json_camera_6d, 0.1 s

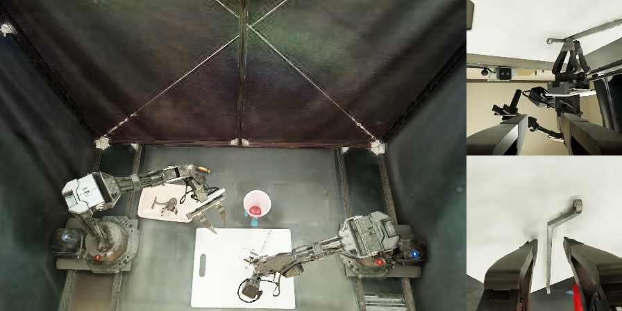R 91 374 1157, -4 24 97, -90 -42 7, 30. L -44 242 1074, 48 87 13, 86 -49 13, 32. Camera 1239, 0 -44 -90
{"right": {"position": [0.091, 0.374, 1.157], "rotation": [-0.426, 0.873, -0.237, -0.904, -0.423, 0.067], "gripper": 0.030}, "left": {"position": [-0.044, 0.242, 1.074], "rotation": [-0.173, -0.047, 0.984, 0.861, -0.492, 0.128], "gripper": 0.032}}

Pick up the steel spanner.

{"right": {"position": [0.094, 0.373, 1.168], "rotation": [-0.436, 0.870, -0.230, -0.899, -0.431, 0.075], "gripper": 0.030}, "left": {"position": [-0.044, 0.242, 1.074], "rotation": [-0.173, -0.049, 0.984, 0.861, -0.492, 0.127], "gripper": 0.032}}
